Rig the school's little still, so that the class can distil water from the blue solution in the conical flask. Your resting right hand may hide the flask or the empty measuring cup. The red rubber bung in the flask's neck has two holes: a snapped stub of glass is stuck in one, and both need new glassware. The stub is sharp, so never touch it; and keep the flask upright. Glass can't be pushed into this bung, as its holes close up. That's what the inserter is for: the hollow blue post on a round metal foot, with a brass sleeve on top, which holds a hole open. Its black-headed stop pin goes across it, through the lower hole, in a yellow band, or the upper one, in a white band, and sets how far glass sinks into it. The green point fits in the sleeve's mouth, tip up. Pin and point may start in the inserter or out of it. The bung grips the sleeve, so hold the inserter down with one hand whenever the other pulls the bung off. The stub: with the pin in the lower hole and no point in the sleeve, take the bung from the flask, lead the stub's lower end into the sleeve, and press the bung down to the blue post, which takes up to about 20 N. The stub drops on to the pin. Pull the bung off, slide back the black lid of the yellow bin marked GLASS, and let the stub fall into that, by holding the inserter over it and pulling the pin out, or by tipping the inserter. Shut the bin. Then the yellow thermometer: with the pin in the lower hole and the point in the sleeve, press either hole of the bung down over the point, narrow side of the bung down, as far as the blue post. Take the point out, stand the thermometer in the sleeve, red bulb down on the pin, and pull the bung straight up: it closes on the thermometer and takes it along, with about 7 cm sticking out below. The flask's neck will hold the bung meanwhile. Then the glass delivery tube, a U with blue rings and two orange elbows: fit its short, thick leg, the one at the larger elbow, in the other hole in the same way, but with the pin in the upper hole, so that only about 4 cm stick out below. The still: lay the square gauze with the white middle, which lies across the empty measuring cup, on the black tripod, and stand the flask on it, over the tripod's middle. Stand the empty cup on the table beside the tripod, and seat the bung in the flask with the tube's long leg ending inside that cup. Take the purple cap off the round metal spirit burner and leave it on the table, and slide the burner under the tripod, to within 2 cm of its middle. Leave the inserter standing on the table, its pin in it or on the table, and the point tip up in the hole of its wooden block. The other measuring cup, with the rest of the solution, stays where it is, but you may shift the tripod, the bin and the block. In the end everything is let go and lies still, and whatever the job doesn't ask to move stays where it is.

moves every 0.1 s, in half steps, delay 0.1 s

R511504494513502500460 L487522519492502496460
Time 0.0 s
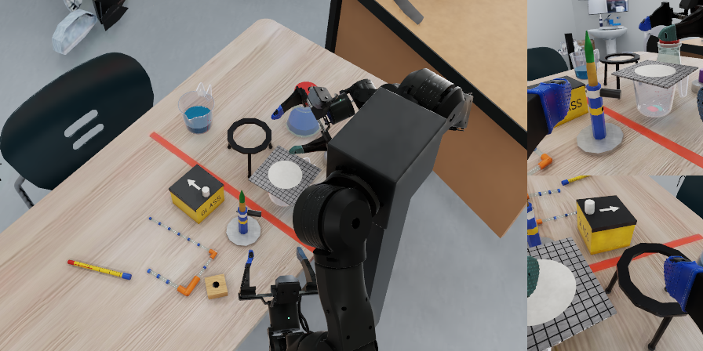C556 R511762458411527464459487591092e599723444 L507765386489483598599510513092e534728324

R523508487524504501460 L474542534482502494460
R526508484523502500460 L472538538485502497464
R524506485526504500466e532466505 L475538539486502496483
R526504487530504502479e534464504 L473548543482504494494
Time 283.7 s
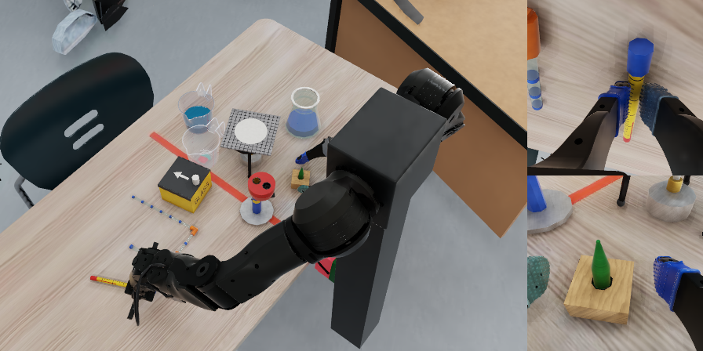C556 R522795452405532496496500600077e594726444 L431801380465592518477510403009e483719348

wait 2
R523484497
R549468494
R530454483499496498500
R494444474499494498500
R471442474
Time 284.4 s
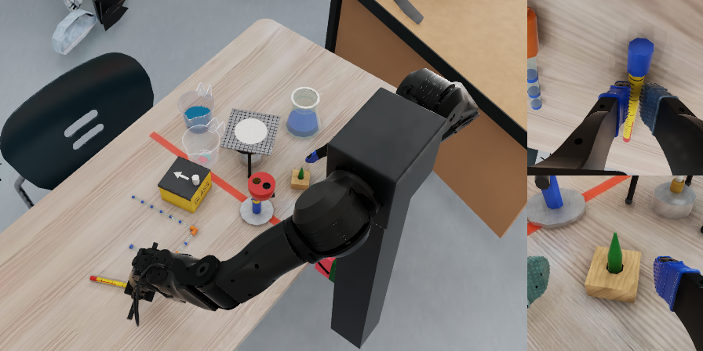C556 R526787448406533493493500600077e600721447 L431801380465592518477510403009e482718347

R471440467500494500500 L500472500497502490492
R469436461500492497500 L503444500494502477492
R457428453498492501500 L507430502499498473492
R453436448498494501500 L515432503505492475492
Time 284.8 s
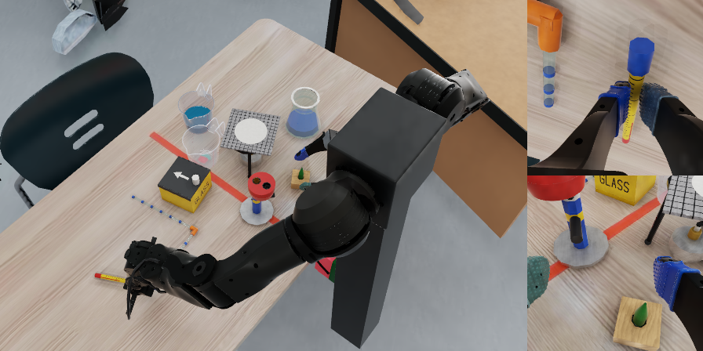C556 R519776440407535488488500599077e602716449 L434794381479596517478513403009e481715346

R452450447501494502500 L531448503510488477492
R450460451501494502500 L535460502511484478492
R458470457498494501500 L531470500507486484492
R479482474 L540468501509486480492
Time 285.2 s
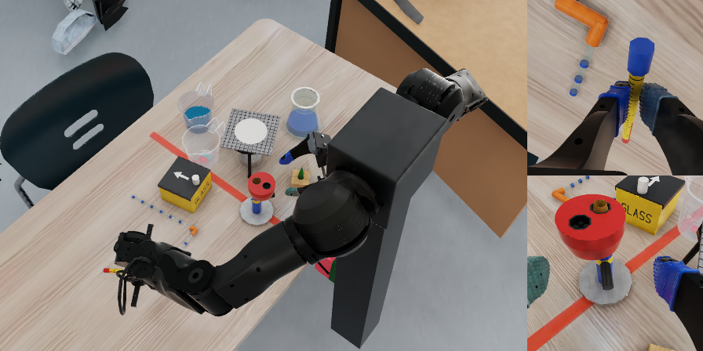C556 R510768431408535485484500599077e601716450 L441785382493597523490522403009e481710340

R495494494 L554464503511484473492
L558458502513480471492
L558458502513480471492
L558460499513482471492
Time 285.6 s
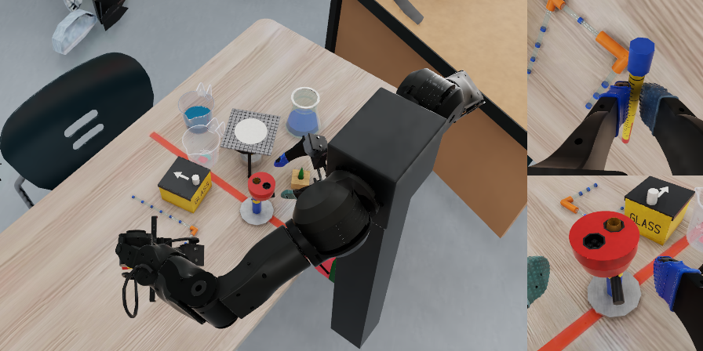C556 R509767430407534484483500599077e601717450 L453777385509594534508533406009e482707334

L558462499513480471492
L560462501512480470492
L560462501512482470492
L558462499512482470492
